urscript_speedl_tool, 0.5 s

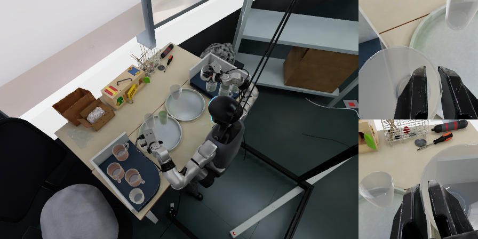R 149 912 885, -67 37 65, 61 -24 76, 8. L -173 1005 490, -40 61 68, 89 7 46, 11. Camera 1164, 0 85 52, 100 0 0

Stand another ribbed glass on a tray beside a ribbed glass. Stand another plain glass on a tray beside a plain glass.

speedl(in_tool([0.011, -0.111, 0.042, 0.23, 0.02, -0.07]), a=5) # right
rq_move(255) # right
speedl(in_tool([0.045, 0.019, 0.057, 0.00, 0.00, 0.00]), a=5) # left
rq_move(255) # left
